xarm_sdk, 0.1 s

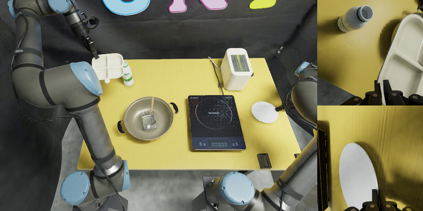R 449 -697 23, -13 75 -64, 11 -63 -77, 3. L 617 309 296, -36 -33 -87, -65 -58 49, 8. Camera -118 -33 999, 53 2 -85, 0 -100 -2
right.set_servo_cartesian([449.3, -697.0, 23.0, -130.1, 0.3, 9.9])
right.set_gripper_position(32)
left.set_servo_cartesian([617.0, 309.3, 296.4, 150.5, -0.2, -48.1])
left.set_gripper_position(76)

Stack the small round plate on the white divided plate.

right.set_servo_cartesian([449.3, -697.0, 23.1, -130.1, 0.3, 9.8])
right.set_gripper_position(0)
left.set_servo_cartesian([620.4, 287.3, 338.2, 149.7, -0.1, -48.1])
left.set_gripper_position(0)
